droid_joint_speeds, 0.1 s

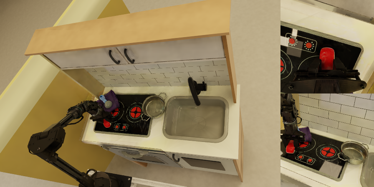R joints 20 13 32 -1 44 2, 265 91 28, 0 0 -100, -30 95 0, 26. Camera 13 -499 847, 38 45 -81, 22 -89 -40

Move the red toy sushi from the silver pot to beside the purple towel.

[0.00, 0.00, -0.04, -0.01, 0.03, -0.01, 0.73]
